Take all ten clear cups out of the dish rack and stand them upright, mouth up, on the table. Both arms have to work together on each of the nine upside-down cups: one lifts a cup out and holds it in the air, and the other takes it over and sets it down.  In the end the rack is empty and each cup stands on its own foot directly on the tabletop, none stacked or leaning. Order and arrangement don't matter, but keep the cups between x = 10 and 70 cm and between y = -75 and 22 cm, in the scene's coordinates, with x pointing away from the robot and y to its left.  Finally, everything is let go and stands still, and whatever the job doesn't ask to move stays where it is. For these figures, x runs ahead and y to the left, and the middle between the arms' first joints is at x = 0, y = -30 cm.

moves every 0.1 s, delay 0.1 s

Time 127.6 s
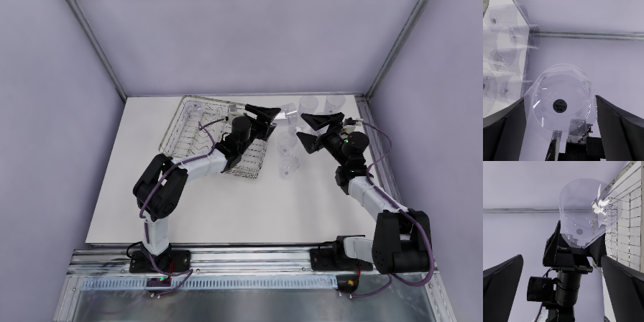C560 R548671386450501587500600499089 L528681403551512585510401508070

R496493505 L507464498508502490490
R497495505 L506464498508502490490
R499499503 L506466497508502491490
R500503502 L505472497506502493490
R500503501 L504481496504502495490
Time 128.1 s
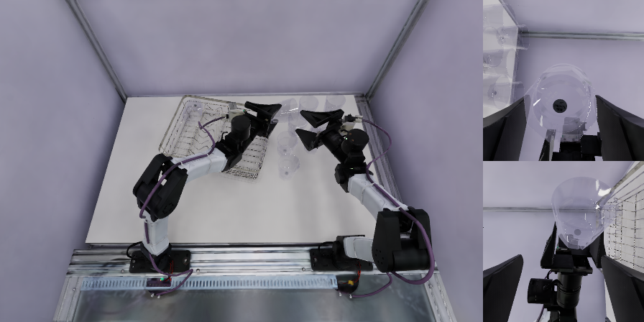C560 R547668388450499586500600501089 L529676403551506586505400504070

R500502500 L503488497503501497490
L500494498
L500498498
hold
hold
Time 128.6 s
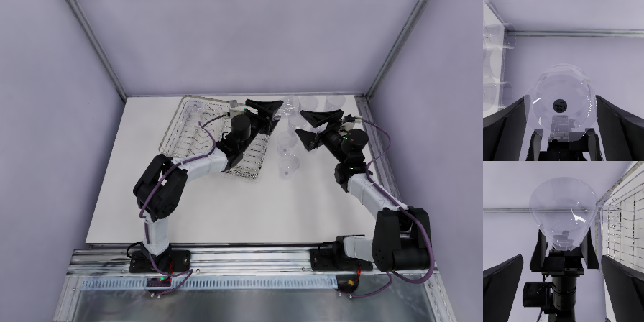C560 R548669388450500587500600500089 L530672403552501586501400500070

hold
L499501499
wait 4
L499502500
R495499513501502497500 L499502500
R489499526502505494500
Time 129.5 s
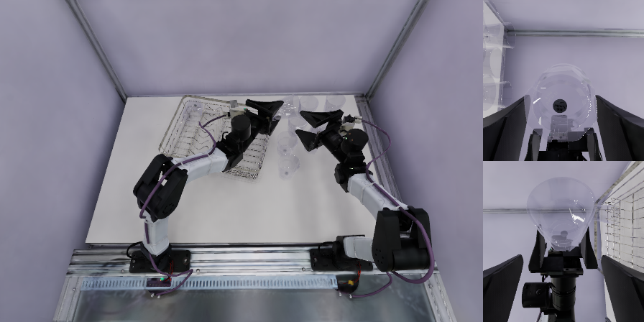C560 R547669388450501587500600499089 L530672403552501585501400500070

R484500539502505494500 L499502499
R484507545501505494500
R489510541500504496500
R492508534501504496500
R494503522502503497500
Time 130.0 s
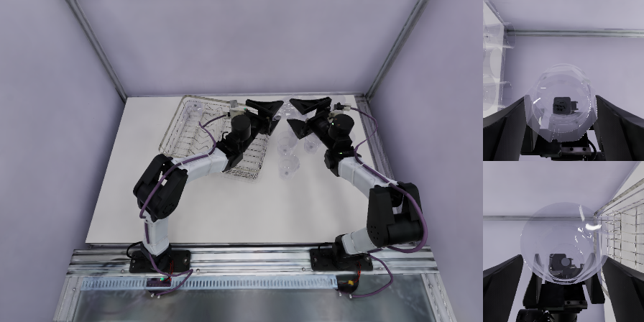C560 R540669401452503588503600498089 L530672402552501585501400500070

R496499515503502497500
R498499509503501498472
R500501507503501498472
R501501505503501498478 L500503500
R502500504503502498480 L501504500
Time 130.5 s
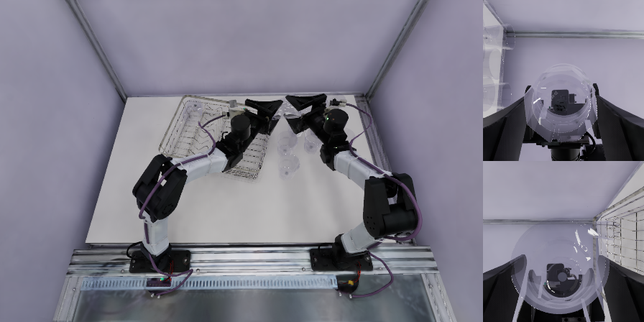C560 R538669405453503588503600498081 L530671403551500586500400500070

R502500504503502498480 L501503500
R502500504503502498480 L501503500
R502500504503502498490 L501503499499501501516
R502499504503502498490 L501503499499501501516
R508499510503502497490 L497502491499501501515
R511496513 L491502485
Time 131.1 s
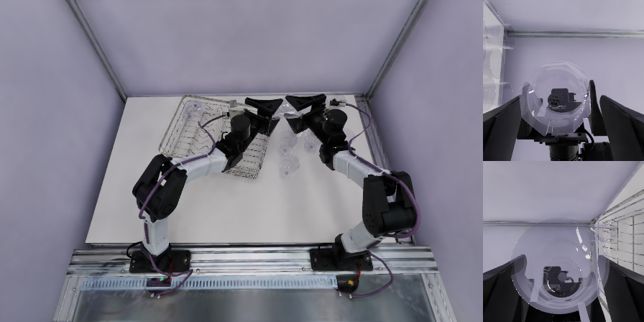C560 R539671407455504589506600499081 L530672402552501586501400500084

R523500501503499493490 L471505482498498504500
R534509488503499487490 L455505483498497507500
R539516469504499474490 L441510506496491520500
R534522453503499463490 L432516529493485532500
R526522444503498455490 L432524546490480544500
